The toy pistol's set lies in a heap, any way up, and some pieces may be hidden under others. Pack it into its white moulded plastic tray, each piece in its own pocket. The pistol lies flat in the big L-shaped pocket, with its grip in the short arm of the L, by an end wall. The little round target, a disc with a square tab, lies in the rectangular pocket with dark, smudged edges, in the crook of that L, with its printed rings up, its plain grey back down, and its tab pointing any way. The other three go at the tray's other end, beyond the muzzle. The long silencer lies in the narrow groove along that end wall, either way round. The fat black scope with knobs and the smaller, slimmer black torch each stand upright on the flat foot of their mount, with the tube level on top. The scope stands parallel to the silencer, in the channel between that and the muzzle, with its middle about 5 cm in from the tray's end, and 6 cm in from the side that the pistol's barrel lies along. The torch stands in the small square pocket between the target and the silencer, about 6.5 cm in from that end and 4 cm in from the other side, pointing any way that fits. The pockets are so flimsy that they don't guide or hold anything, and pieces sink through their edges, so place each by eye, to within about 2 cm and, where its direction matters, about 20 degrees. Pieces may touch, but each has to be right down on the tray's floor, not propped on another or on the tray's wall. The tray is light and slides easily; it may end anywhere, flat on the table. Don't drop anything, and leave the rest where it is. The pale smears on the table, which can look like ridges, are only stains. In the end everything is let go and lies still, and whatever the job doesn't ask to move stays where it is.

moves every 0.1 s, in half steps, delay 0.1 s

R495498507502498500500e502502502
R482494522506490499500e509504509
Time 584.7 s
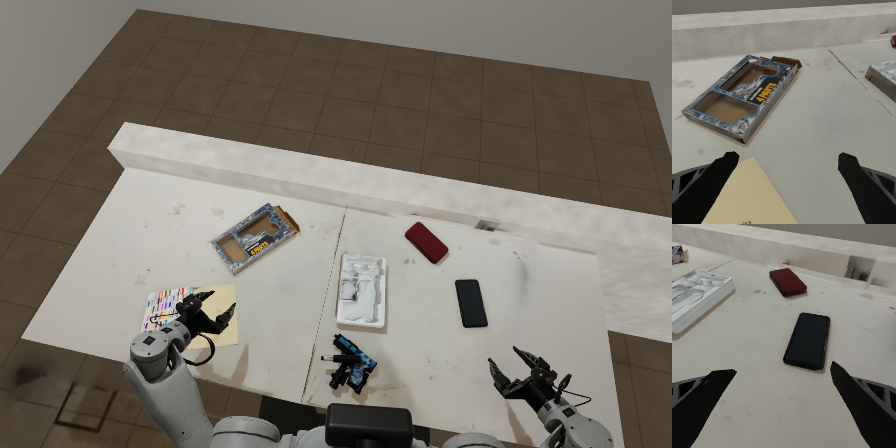C561 R613752293473556578595502532083e573735192 L419754332538559571589498454083e436741224

R460488544512478499500e520508520
R440480564518468498500e529512531
R419472576524460498500e536512541
R403466581528452497500e543512550
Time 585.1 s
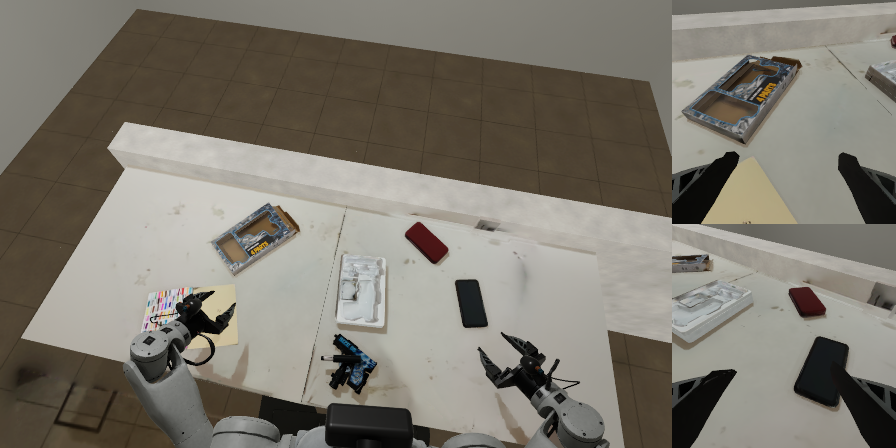C561 R604749303460548578588496548083e577736196 L419754332538559571589498454083e436741224

R389462581532446497500e548510560
R378458574534442495500e552506565
R371458560533440493500e557500569
R370462546533438493500e559494573
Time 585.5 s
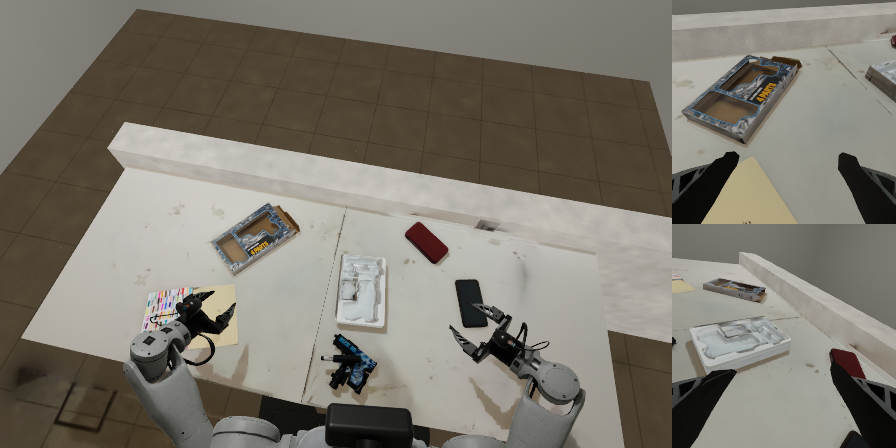C561 R581741318433533566563478574083e587738208 L419754332538559571589498454083e436741224

R372468530533436491500e559486577
R383478515533438489500e559480577
R396488502531440489500e559472573
R415500488527444489500e556464567
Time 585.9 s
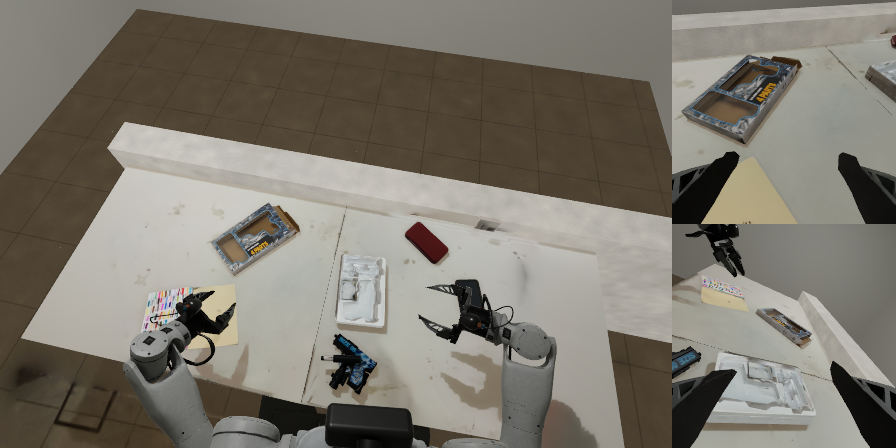C561 R555734324411525538524454586083e599735222 L419754332538559571589498454083e436741224

R434512480523448488500e554458561
R453522474519454488500e551454555
R474528474517460488500e547450548
R491532473513466489500e542450540
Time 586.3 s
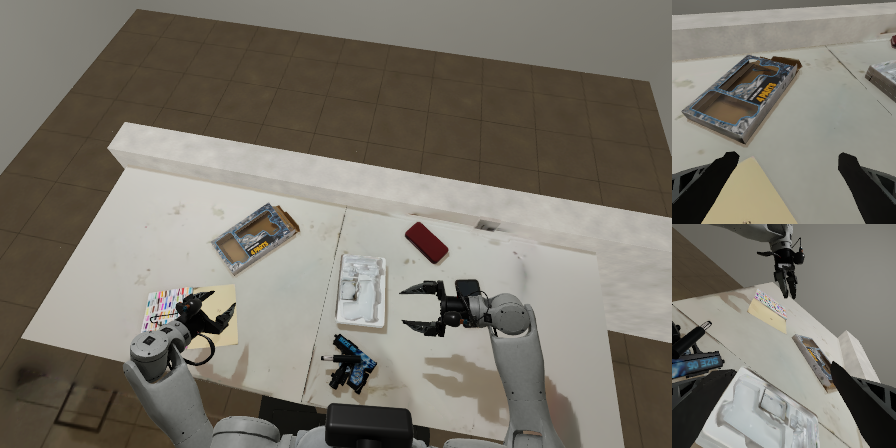C561 R543737319404528509490439579083e610726234 L419754332538559571589498454083e436741224

R506534475511472489500e537450533
R516534476509476489500e533452527
R524530480507480491500e528456521
R529526483505486493500e523462514
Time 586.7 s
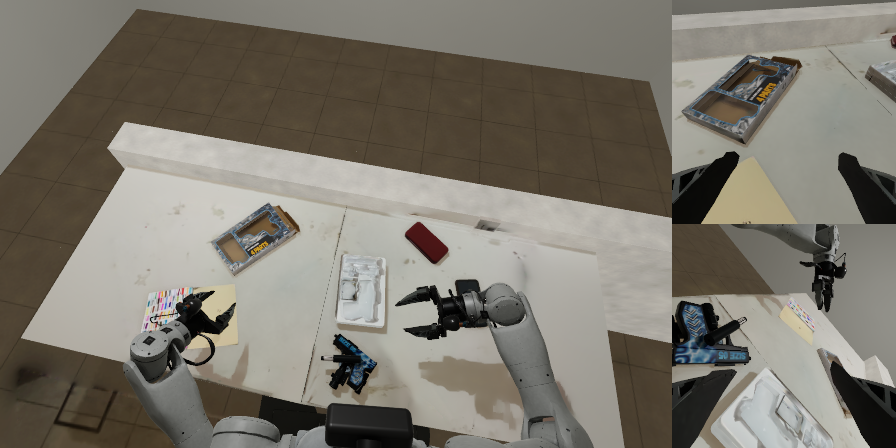C561 R544743314406534493471434569083e617717240 L419754332538559571589498454083e436741224

R527522487503490494500e517468508
R521516492502494496500e513476507
R514510497e506486503
R508504499e502494502
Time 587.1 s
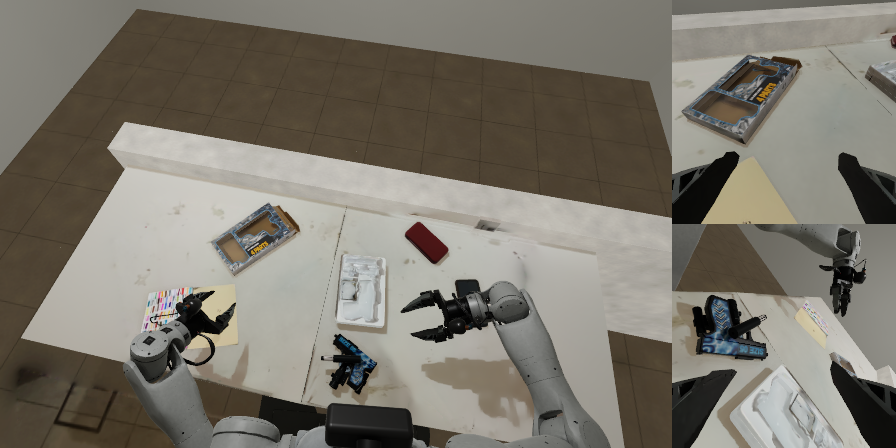C561 R548746311408538488464433565083e620711242 L419754332538559571589498454083e436741224

hold
hold
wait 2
R496500500502498498500e498500504
R480500504504496500500e495504511
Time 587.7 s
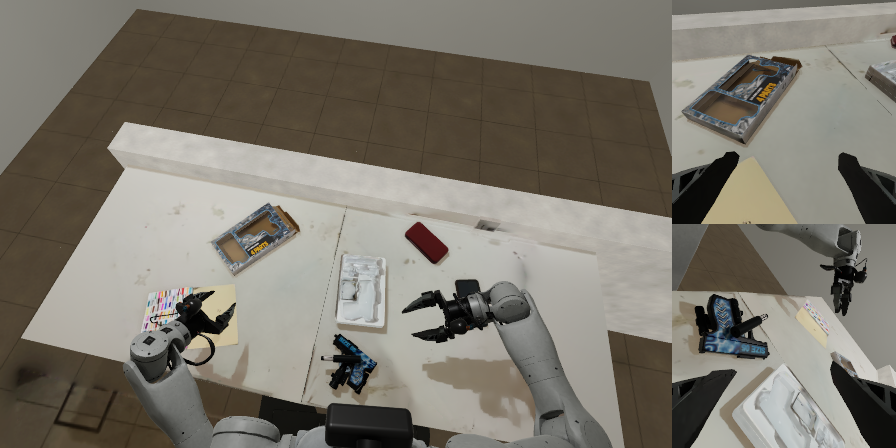C561 R549747311408538488464433565083e621711242 L419754332538559571589498454083e436741224

R457498508508492499500e490508523
R431496510512488501500e483512536
R409488515516484501500e478514548
R391484512520478500500e472512561
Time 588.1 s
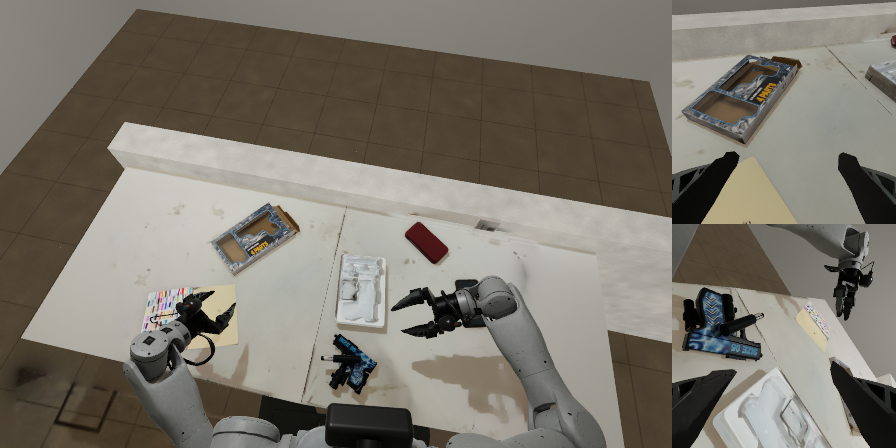C561 R539747313409540485460430558083e618712248 L419754332538559571589498454083e436741224

R376478508526474498500e466506571
R365474500532470497500e461498580
R357468491536466497500e456486588
R353468478542462494500e451474595
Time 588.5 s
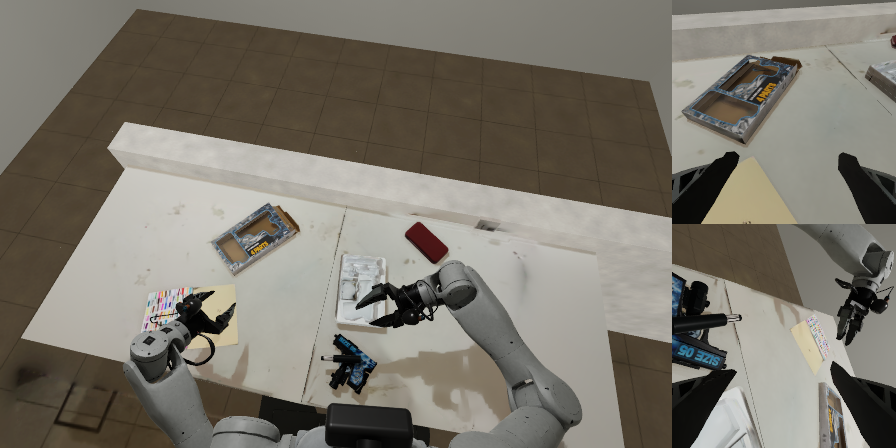C561 R514743315414545478450421536083e611712262 L419754332538559571589498454083e436741224

R356470463547456492500e445460598
R365474448551452489500e439444598
R378484437553450489500e436428594
R399500425555446487500e434414585
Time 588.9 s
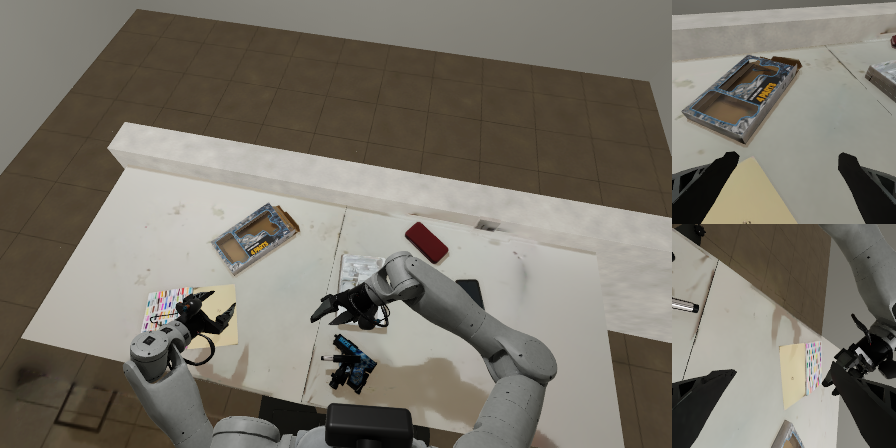C561 R486738308425559471441420491083e600703281 L419754332538559571589498454083e436741224

R424520421557444483500e431404575
R453536424556442481500e430394563
R482550431554440477500e428388549
R513562445552442473500e429388533
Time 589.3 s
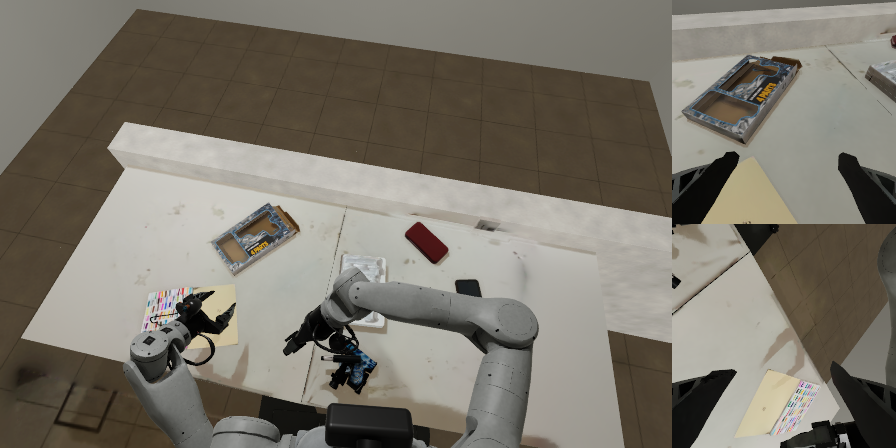C561 R472743293445578472447441439083e586684295 L419754332538559571589498454083e436741224

R538568458546444472500e431388518
R562570478541448468500e434392506
R580566497537452466500e437400496
R591556510531456467500e443410489
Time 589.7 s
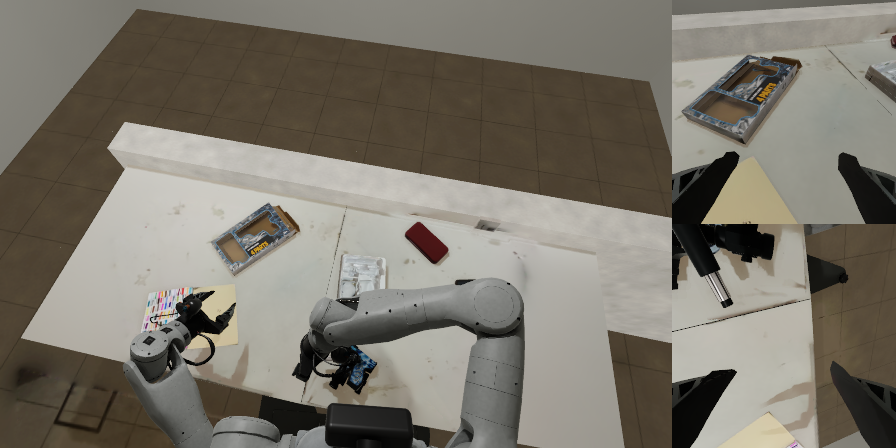C561 R481756286471594483469474409083e573663299 L419754332538559571589498454083e436741224

R596546519527464467500e450422483
R591532524521470470500e458436482
R576522523516476476500e464450481
R560514521512484481500e474462484
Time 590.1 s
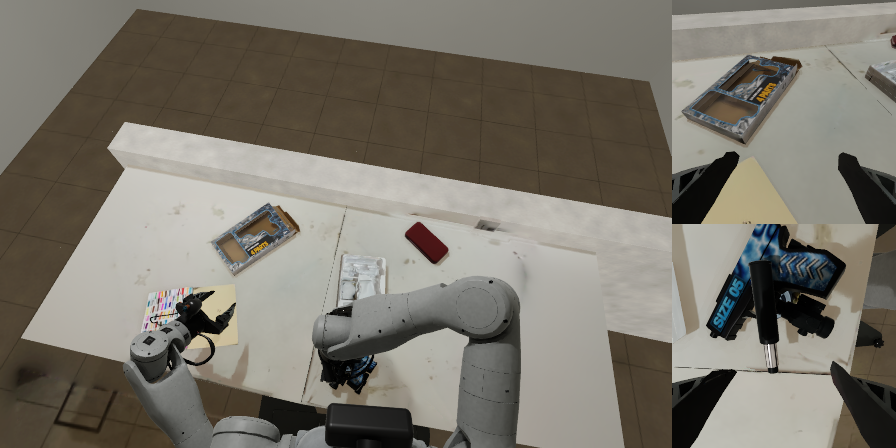C561 R498765290494600496490495401083e564649296 L419754332538559571589498454083e436741224

R537508511507492487500e483478492
R514502503502496496500e494492497
R504500498
hold
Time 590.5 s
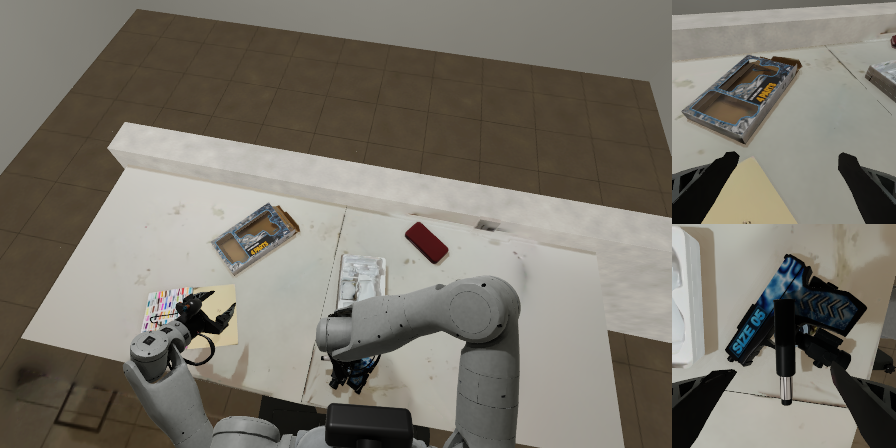C561 R505766293502600500495500400083e560644294 L419754332538559571589498454083e436741224

hold
hold
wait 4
R506512499500498504460
R510522497501498508460
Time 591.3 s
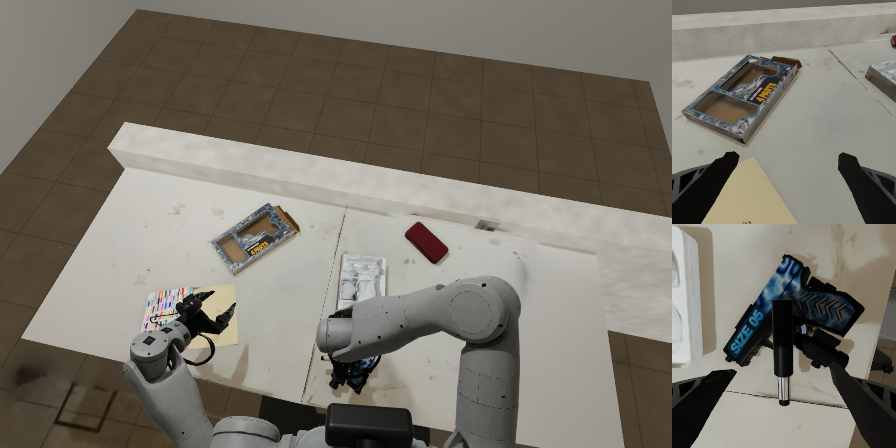C561 R505766293501600500496500400076e561644294 L419754332538559571589498454083e436741224

R513522493499500508470e506498499
R509524493499500506489e498498500
R508526499500498504500
R504526496500498504500
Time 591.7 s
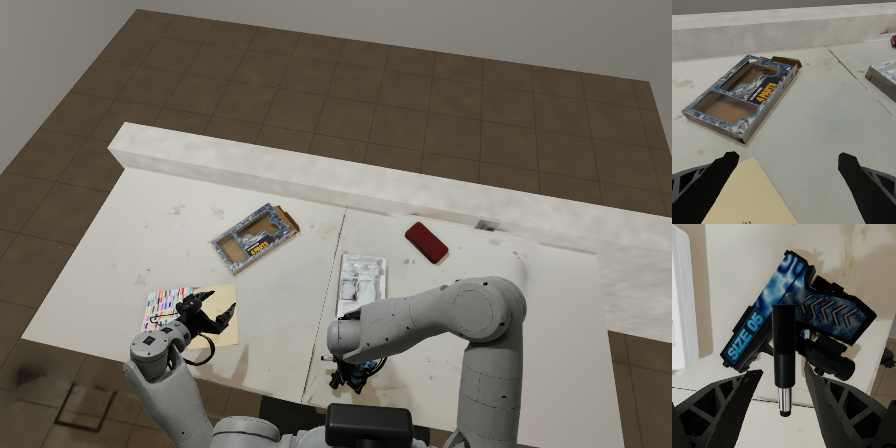C561 R506770293495600501496500400040e562645294 L419754332538559571589498454083e436741224

R501526494
R500526496
R498526498
R498520500
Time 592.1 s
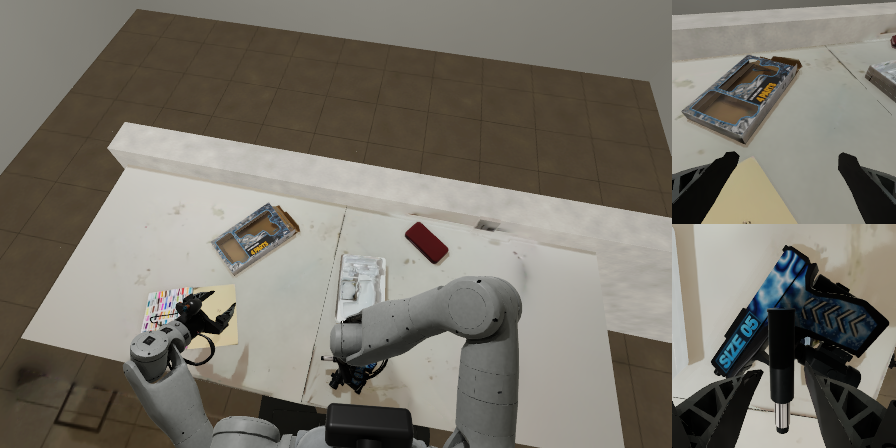C561 R507775292493600501496500400040e562648296 L419754332538559571589498454083e436741224

R498516498
R498516500
R498514498
R498510500
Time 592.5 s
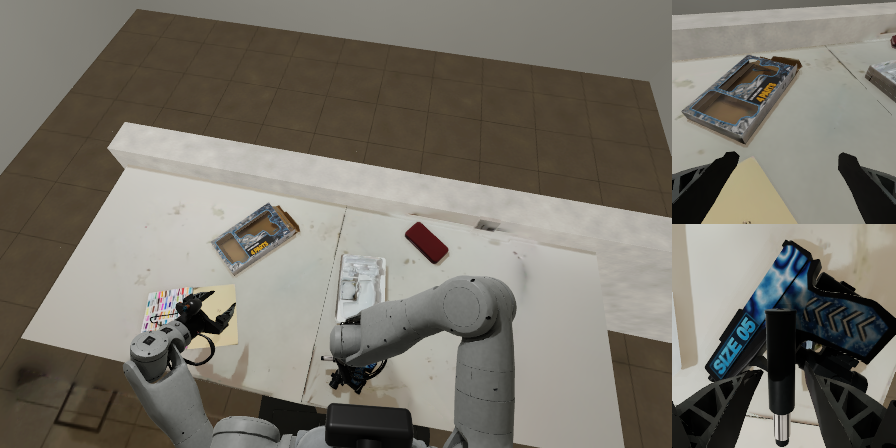C561 R507778292494600501496500400040e561651297 L419754332538559571589498454083e436741224

R498506500500500500460
R498504500500500500460
R498502500500500500475
R498502500500500500479
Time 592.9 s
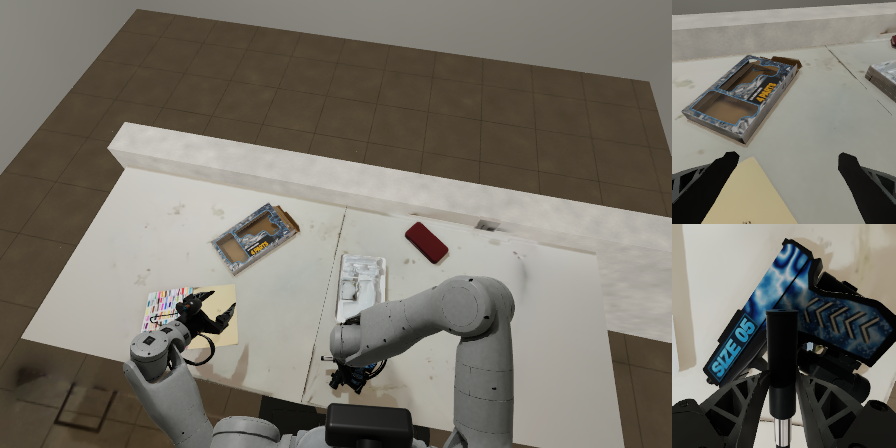C561 R507779292494600501496500400022e561651297 L419754332538559571589498454083e436741224

R498502500500500500479
R498502498500500500479
R500496498
R500492498
R500480498
R500470500
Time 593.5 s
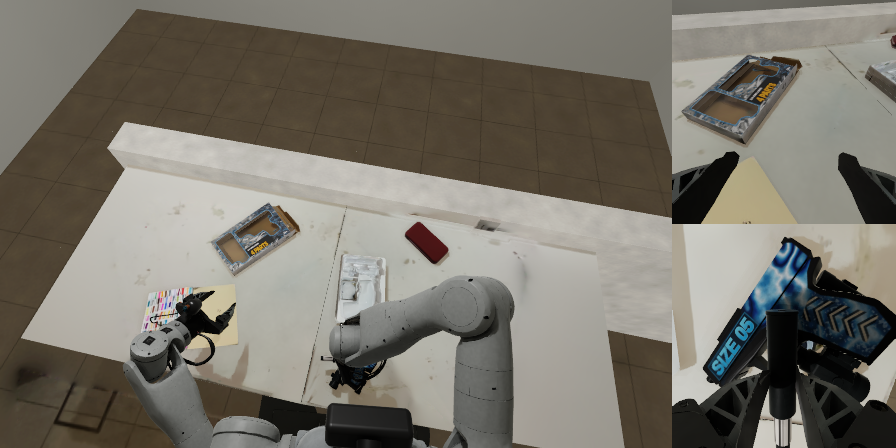C561 R506778292494600501496500400022e561651297 L419754332538559571589498454083e436741224

R500466500
R500468500
R500480500
R500492500
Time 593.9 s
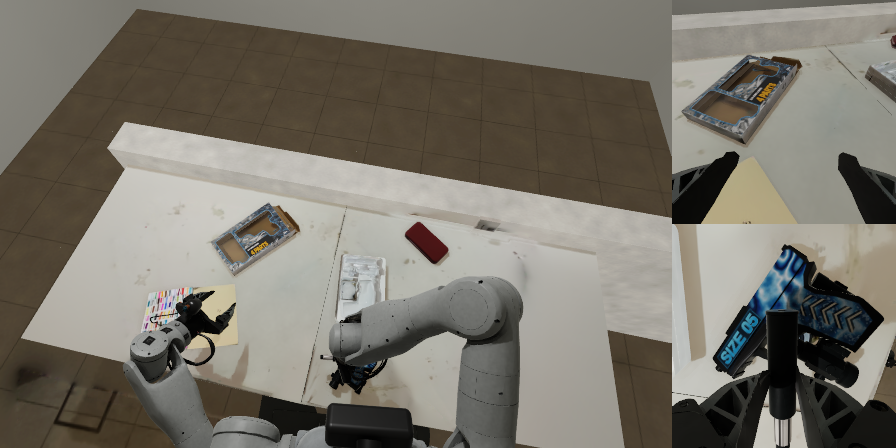C561 R506773292493600501496501400022e562647295 L419754332538559571589498454083e436741224

R502498498
R502498498
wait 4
R497500508e502500500
R489502529500500504490e502506502
R478506562505502508490e503512506
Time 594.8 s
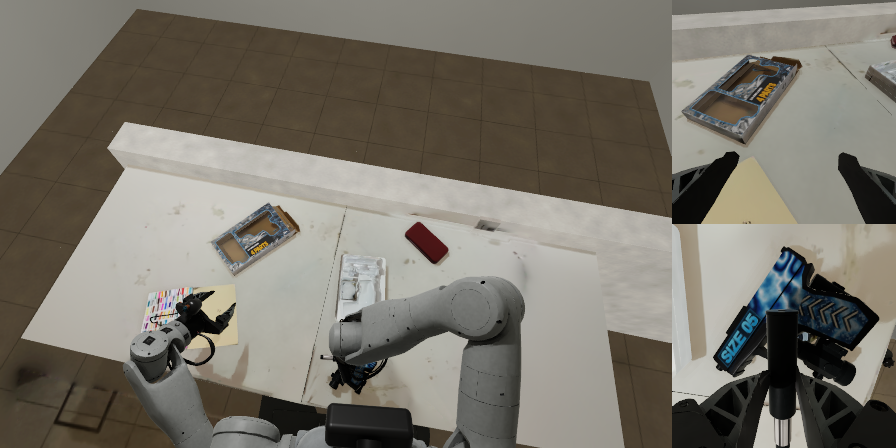C561 R506772293493600500497500400022e563647295 L419754332538559571589498454083e436741224

R475508593507504507490e501520508
R477510615507504507490e499526510
R487508636509504507490e499530512
R500508647511504505490e497534512
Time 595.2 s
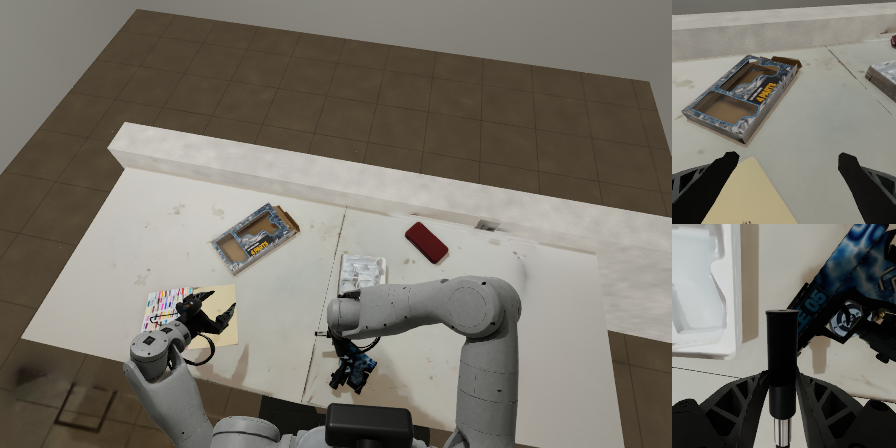C561 R501773312488599504495504400022e563650297 L419754332538559571589498454083e436741224

R516506653510504501490e497536512
R534504653512504497490e495538513
R552500648511504493490e495538511
R567498634509506489490e495536509
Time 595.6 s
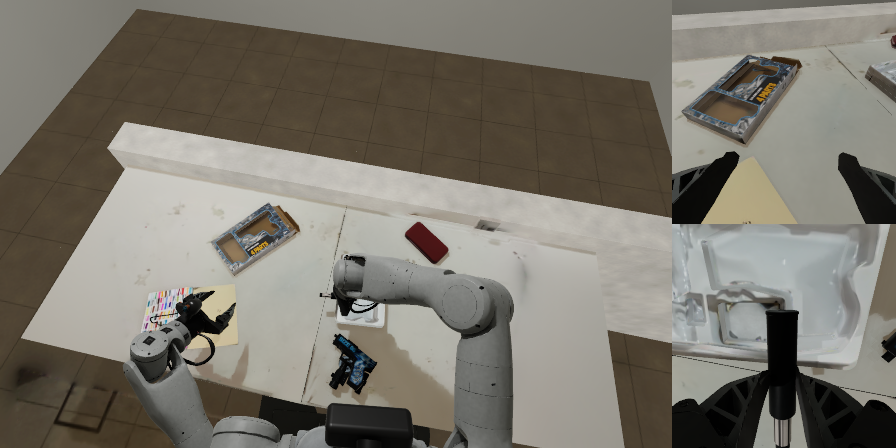C561 R506773341489599511494510401022e563657299 L419754332538559571589498454083e436741224

R575494618509506487490e497534508
R575494597507506487490e497530506
R567494576505506489490e496526504
R556494557503506490490e496520504
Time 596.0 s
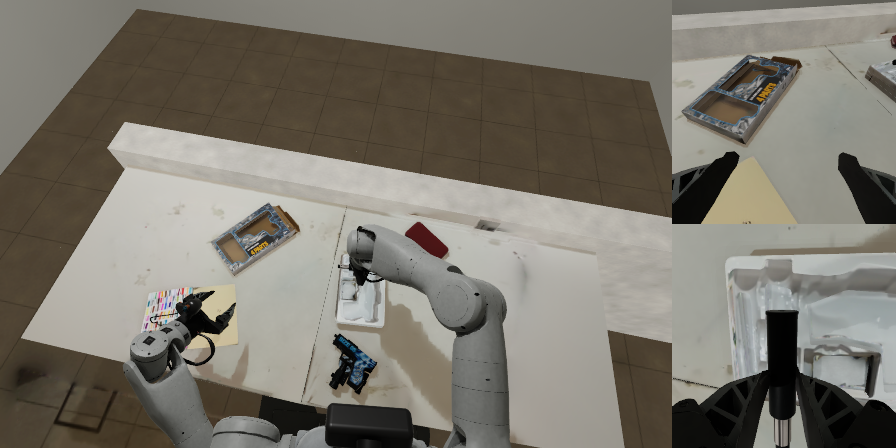C561 R521772363498599516491516402022e562663300 L419754332538559571589498454083e436741224

R533496533501502494490e496514502
R511500513e498506500
R502504502
R500504500
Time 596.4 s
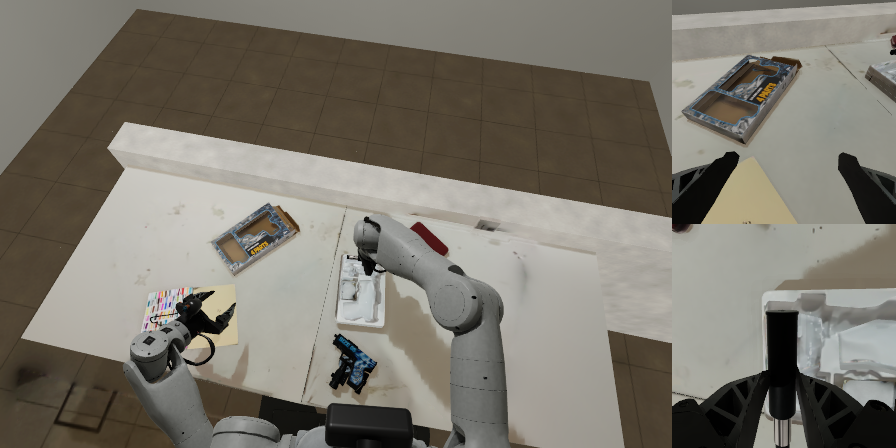C561 R527771369501599517490517402022e562665300 L419754332538559571589498454083e436741224

hold
hold
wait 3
R500512502
R500524502500500502490
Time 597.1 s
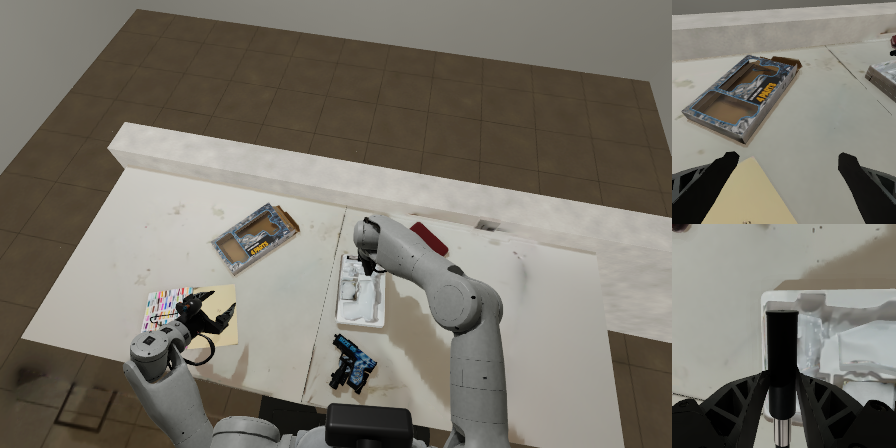C561 R527771369501599517491517402022e562666301 L419754332538559571589498454083e436741224

R500530502500500504490
R502530502
R504530502
R504530500
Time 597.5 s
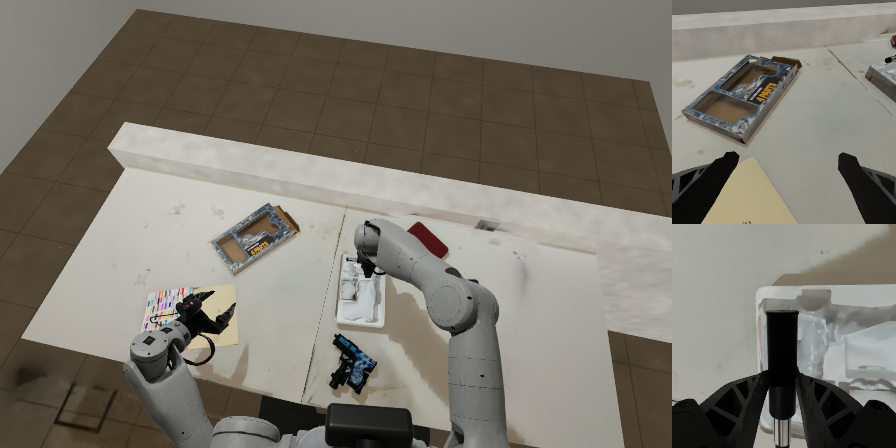C561 R527777370500598517491517402022e562670301 L419754332538559571589498454083e436741224

R500530500
R500530500
R500530500
R500522498
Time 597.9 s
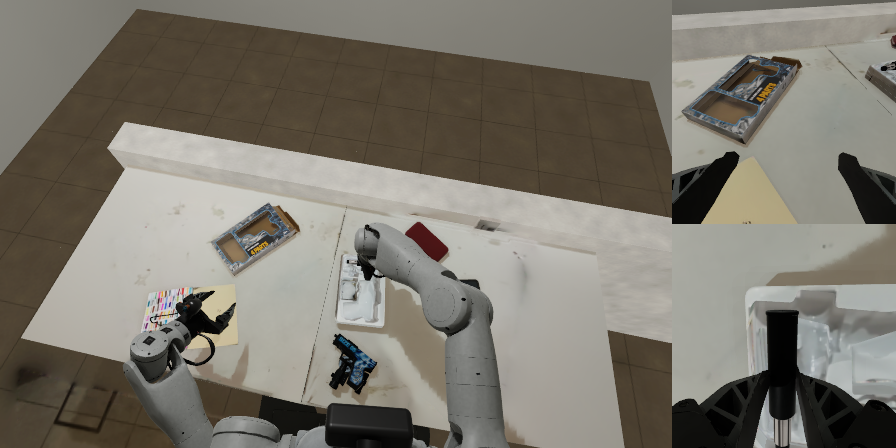C561 R527783370500598517490517402022e561674301 L419754332538559571589498454083e436741224

R500516498
R500510500
R500508502
R500504502500500500514
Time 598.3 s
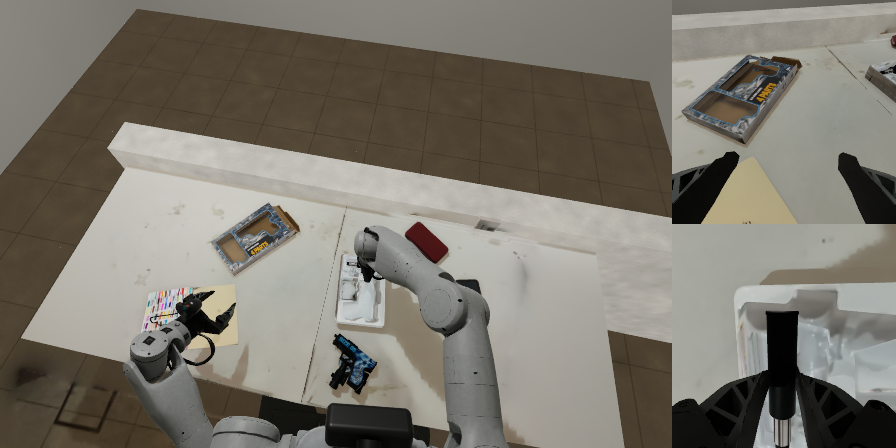C561 R527786369500598517490517402022e560676301 L419754332538559571589498454083e436741224

R500502500500500500506
hold
hold
hold
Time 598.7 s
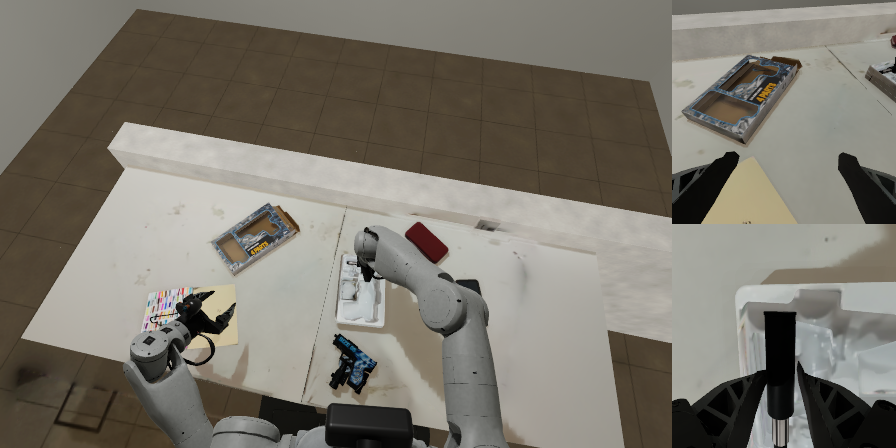C561 R527786370500598518490517402028e560677301 L419754332538559571589498454083e436741224

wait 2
R500494498
R500490498
R502478502
R502468504
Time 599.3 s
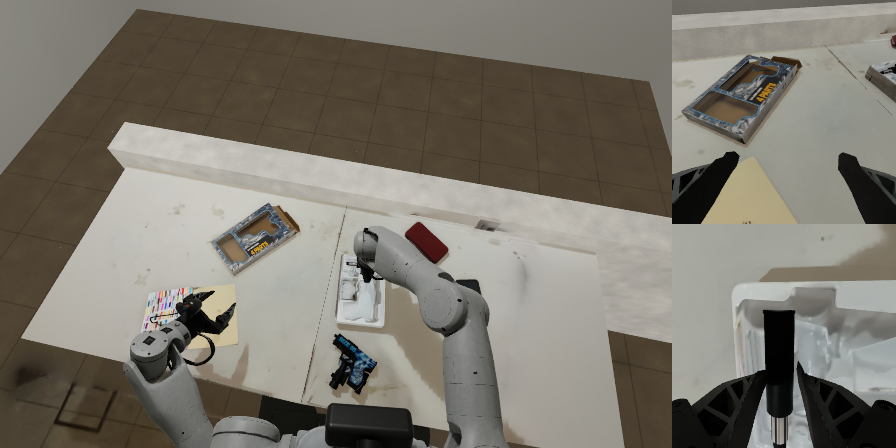C561 R527785369500599517491517402028e560676301 L419754332538559571589498454083e436741224

R500464504
R500466502
R502466502
R502474502
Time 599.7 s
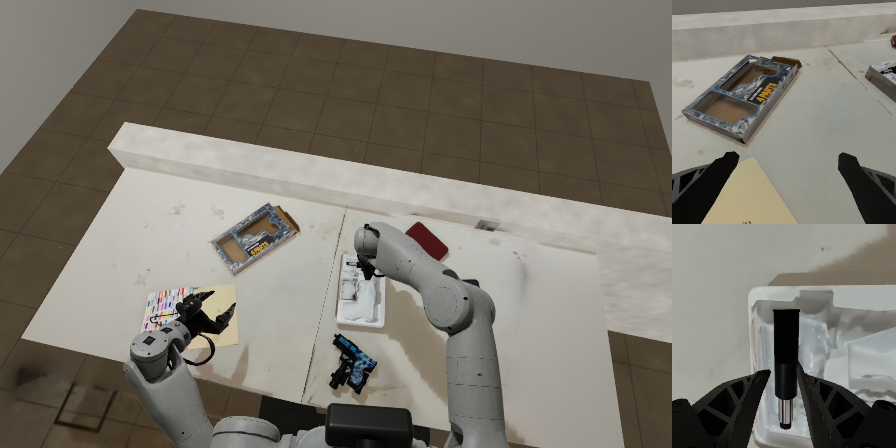C561 R527780369500598517491517402028e561671301 L419754332538559571589498454083e436741224

R500474502500500500533
R500472500500500500533
R500478502502502500520
R502490502
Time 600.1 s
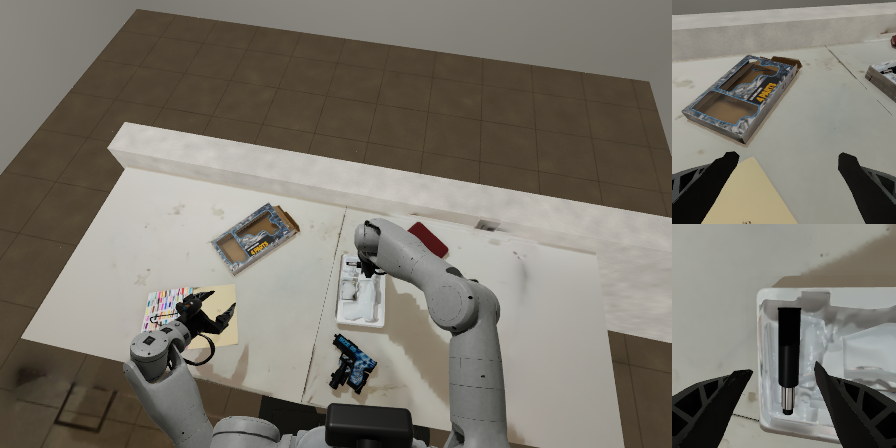C561 R527775369500598518491518402058e562668301 L419754332538559571589498454083e436741224

hold
R502496502
R500496502
R500496502
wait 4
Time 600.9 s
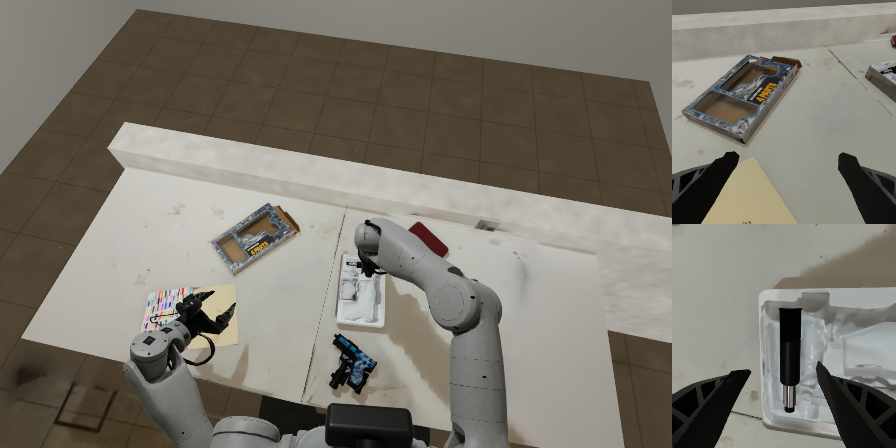C561 R527774369500598518491518402059e563667301 L419754332538559571589498454083e436741224

R500500498498498500500e502500500
R499504486498490500500e508496499
R495506472498480502500e516488499
R491508451494468503500e524482496
R488508435492460503500e529478493
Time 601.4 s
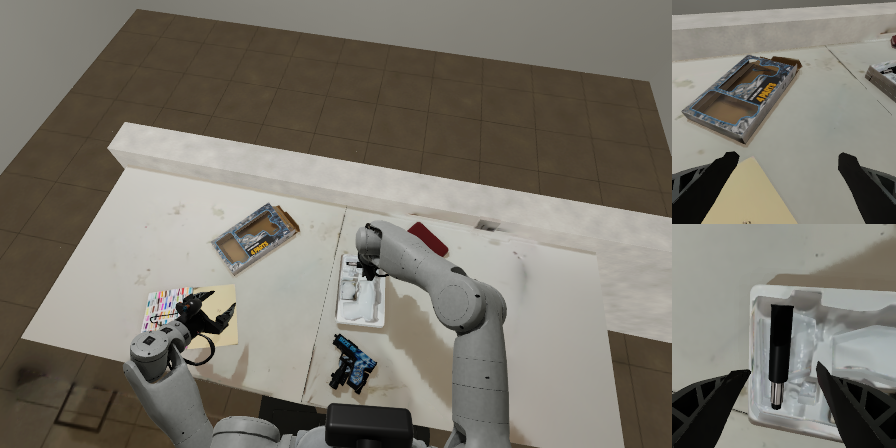C561 R526775366497599517500517401059e565666300 L419754332538559571589498454083e436741224

R482508415490454505500e533476491
R478504398489448507500e537472489
R477498382487442509500e541470486
R475492366485440511500e543468484
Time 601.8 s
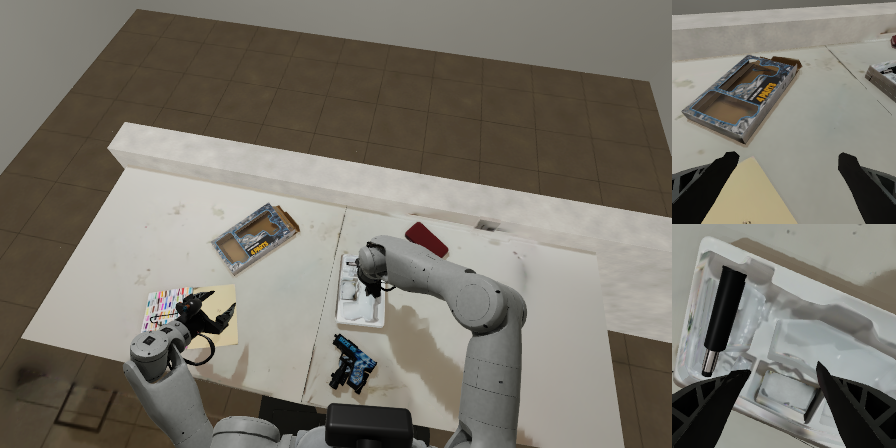C561 R523776348489599508534511406059e572660298 L419754332538559571589498454083e436741224

R474486352485438511500e543468482
R478478345485436513500e542470480
R483472341483438516500e542472478
R492468346485442515500e538474476
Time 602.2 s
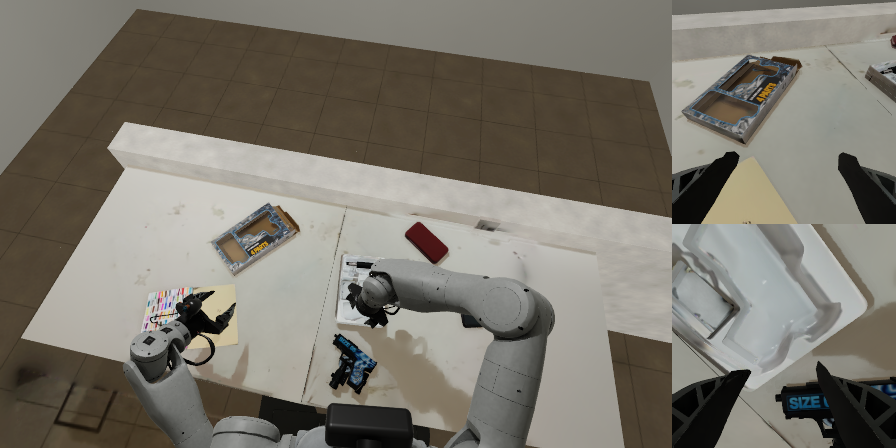C561 R518773319479597491570508429059e581654295 L419754332538559571589498454083e436741224

R497468356487446513500e534476479
R500468371489452511500e528482481
R504472393491460509500e525486484
R507478421493470509500e517490486
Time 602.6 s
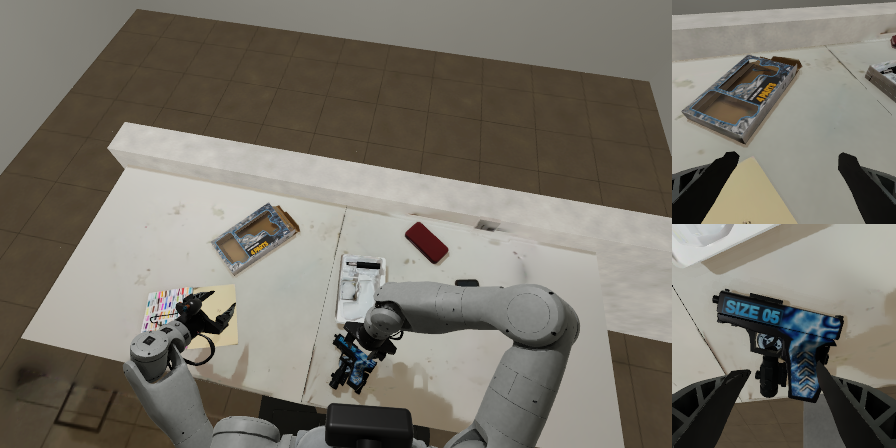C561 R517766292476594475590511458059e587650291 L419754332538559571589498454083e436741224

R506486453494482505500e511492491
R504496482498494500500e504498498
R504500496
hold
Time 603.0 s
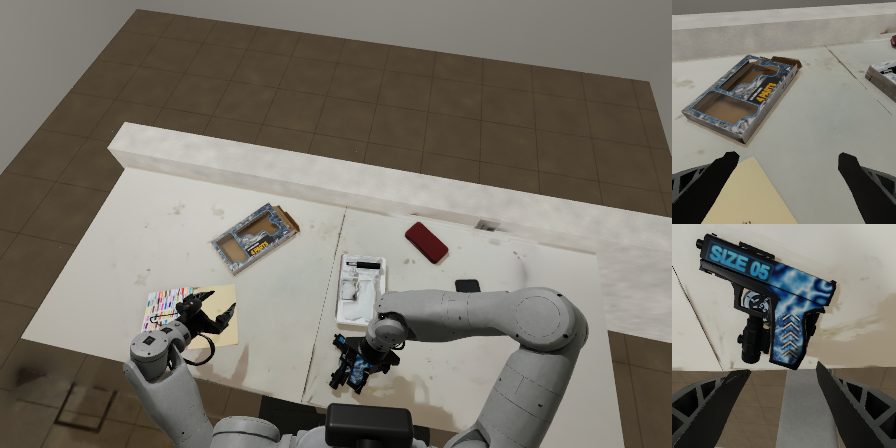C561 R517764283476592469593513467059e589649289 L419754332538559571589498454083e436741224

hold
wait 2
R502512498
R502524500
R500532498
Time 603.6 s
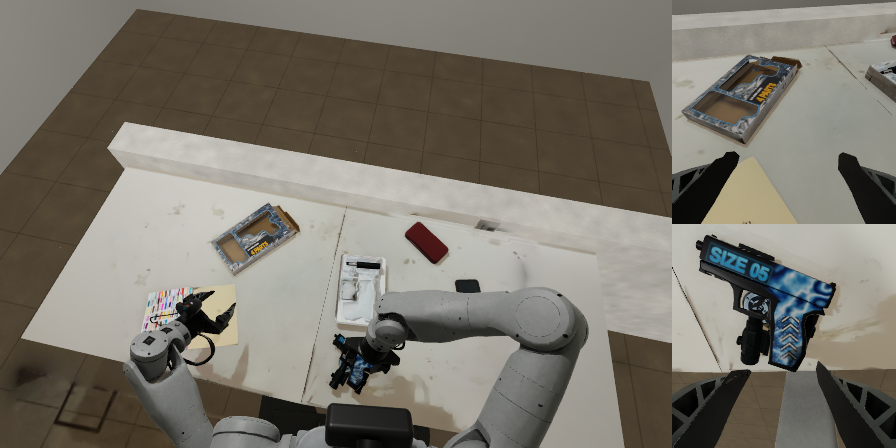C561 R518765283476592470594513467059e589650289 L419754332538559571589498454083e436741224

R500534500498500498500
R500534500
R500522500
R498522496
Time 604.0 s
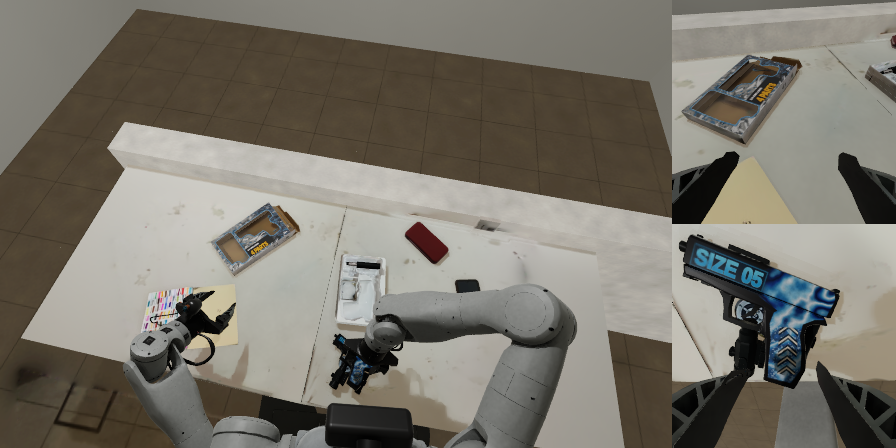C561 R517771283477592469594512467059e587654292 L419754332538559571589498454083e436741224

R495526494
R497532490e475512514
R495532490498500498500e471510515
R497530490
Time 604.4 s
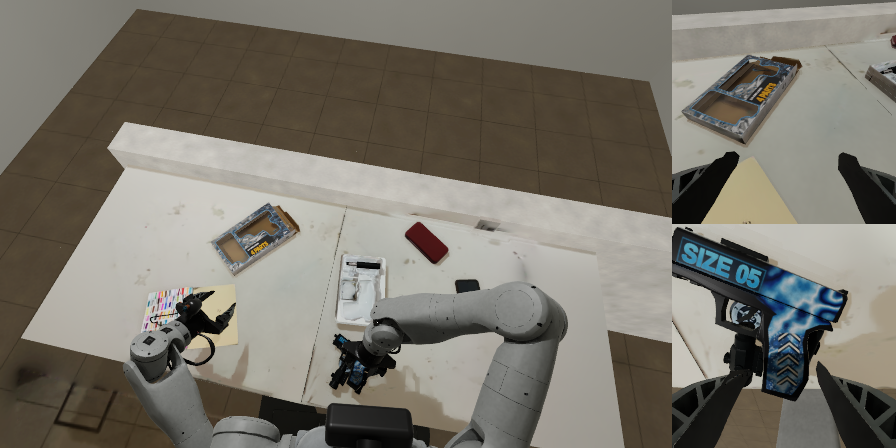C561 R516776282477592469594513467059e585656294 L419754332538559571589498454083e436741224

R497520494
R497516494
R498516496
R498514496
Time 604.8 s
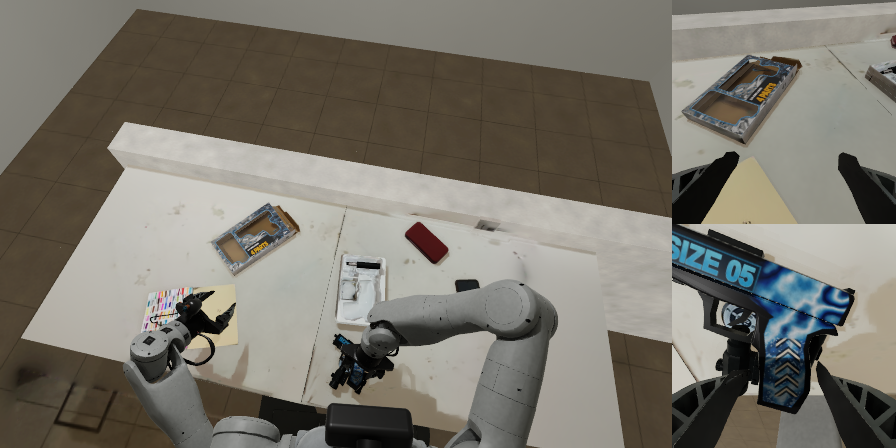C561 R516779281477592469594512467059e582658295 L419754332538559571589498454083e436741224

R500512498e480496506
R500508498500500500460e482494504
R502502500500500498460
R500500502500500500460
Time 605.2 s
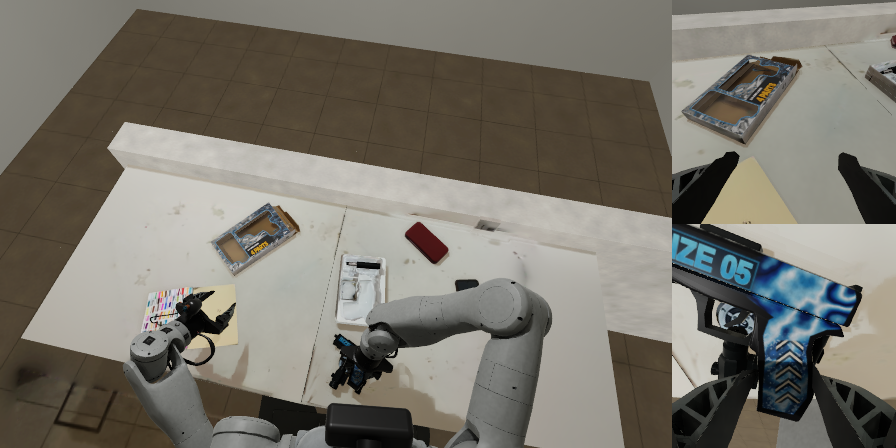C561 R515781280477592468594512467045e580658296 L419754332538559571589498454083e436741224

R500502502500500500460
R500502502500500500460
R500500500500500500460
R500496498
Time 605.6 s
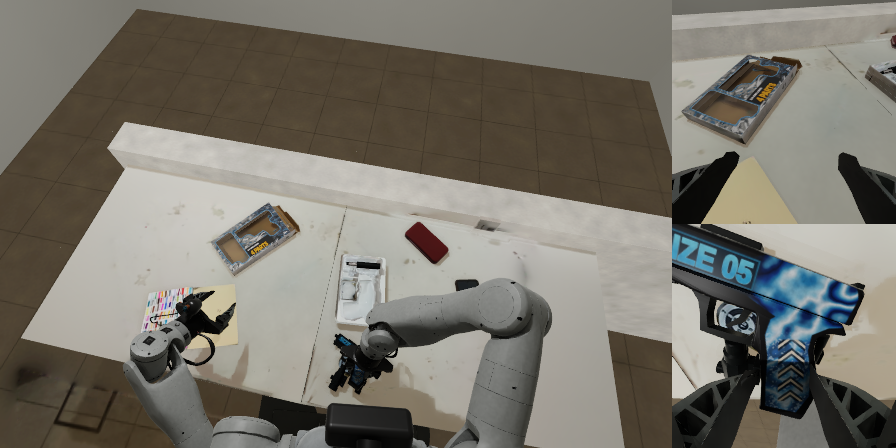C561 R516781281477592469594512467043e580658296 L419754332538559571589498454083e436741224

R500490498
R500480498
R500472500
R498468500
R498468500
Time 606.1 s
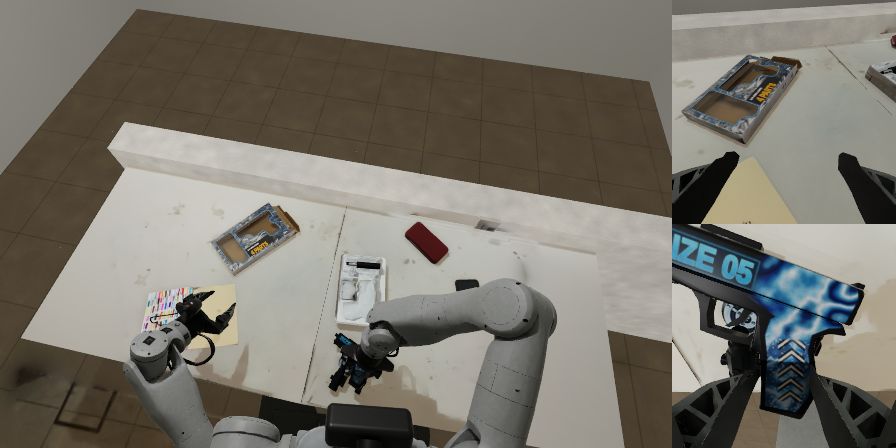C561 R516777281478592468594511467043e580655295 L419754332538559571589498454083e436741224

R498472498
R500472500
R500470498
R498468500e503472488
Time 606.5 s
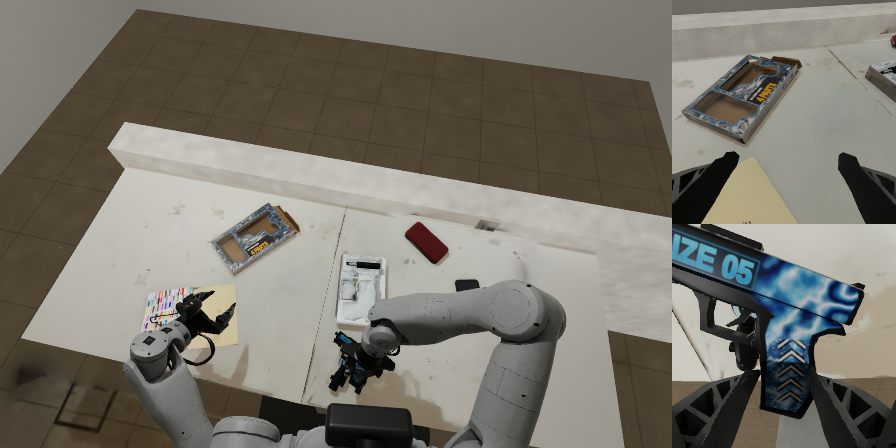C561 R516772281478592468594511467043e582651293 L419754332538559571589498454083e436741224

R498468498e501472488
R500472500
R500484498
R500494500
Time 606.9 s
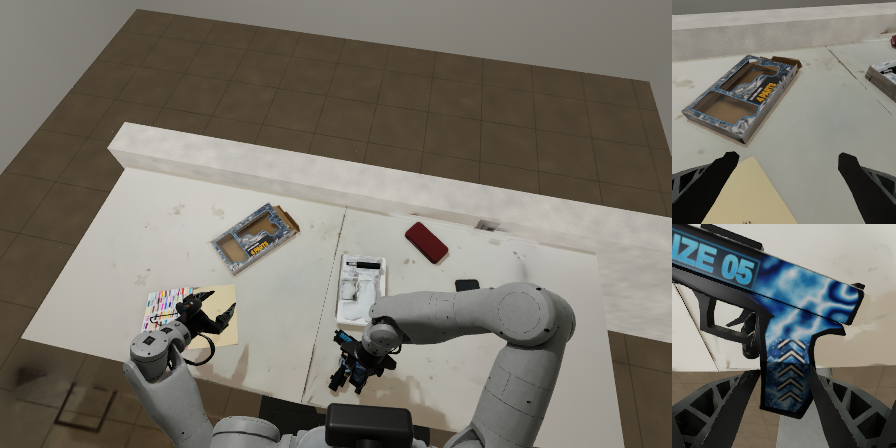C561 R516766281478592469594511467043e582647291 L419754332538559571589498454083e436741224

hold
hold
R497502506502504498490e500502502
R493508535506514495490e496508504
R486516570511526491490e491516511
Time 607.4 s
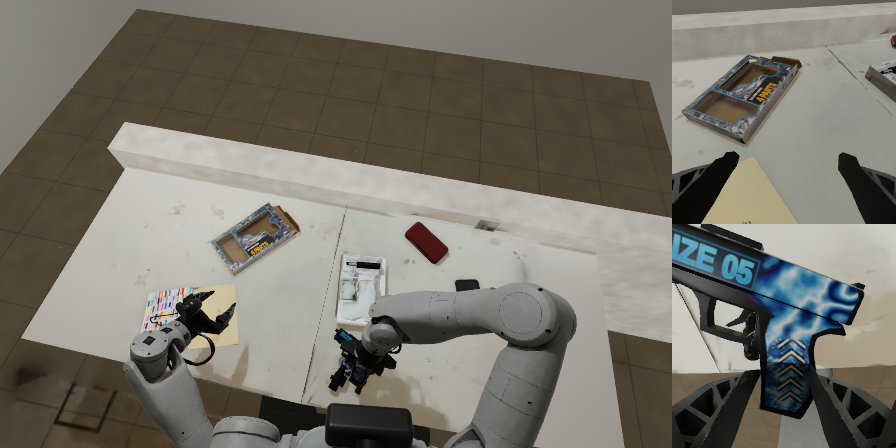C561 R515766283478593470593511465043e582647291 L419754332538559571589498454083e436741224

R483524602517538486490e485524515
R483524618519548484490e484532520
R492524625516554482490e482536520
R497520621514558483490e480538520
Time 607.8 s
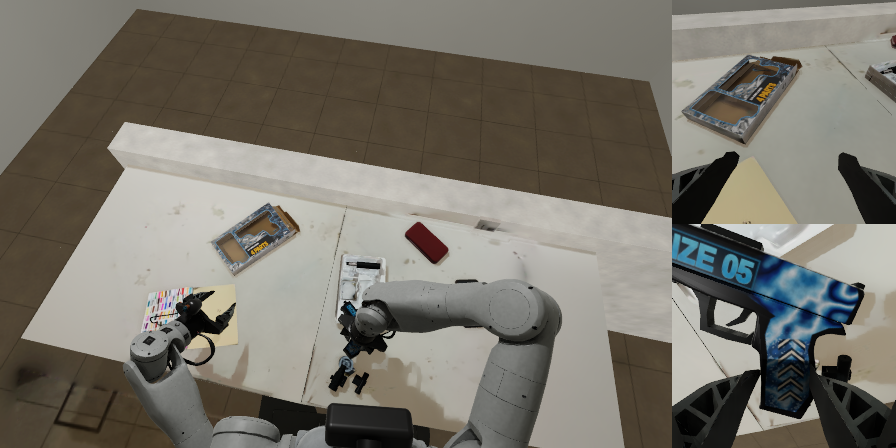C561 R513771304482598488579507440043e580651294 L419754332538559571589498454083e436741224

R504516608512562481490e480540518
R508514588506560481490e479540516
R510512567502554484490e481538514
R511508549501548488490e485532511
